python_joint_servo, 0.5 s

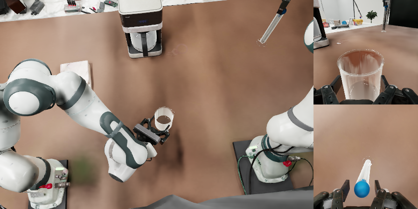R joints -13 27 -2 -84 0 106 -70, 647 -696 264, -8 0 -100, 81 -58 -7, 55. L joints -31 43 -53 -141 140 98 -147, 182 -39 86, 72 -61 -34, -65 -76 0, 81. Camera -152 1 1131, 38 -2 -93, -11 -99 -2
right.servo_j([-0.225, 0.465, -0.037, -1.458, 0.000, 1.845, -1.226])
right.gripper.move(0.055)
left.servo_j([-0.534, 0.747, -0.925, -2.457, 2.448, 1.710, -2.563])
left.gripper.move(0.081)

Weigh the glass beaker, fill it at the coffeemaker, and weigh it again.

right.servo_j([-0.213, 0.529, -0.016, -1.181, 0.062, 1.540, -1.064])
right.gripper.move(0.056)
left.servo_j([-0.339, 0.497, -1.120, -2.554, 2.223, 1.804, -2.561])
left.gripper.move(0.065)
